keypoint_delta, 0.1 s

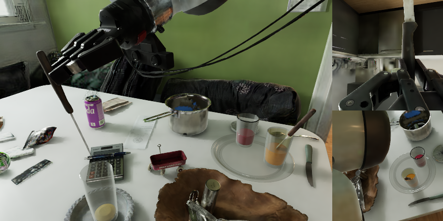R -166 84 317, -67 45 -59, 66 0 -75, 19. Camera 428, -1 43 90, 100 3 0

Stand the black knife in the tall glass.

R500525501513500486488500514
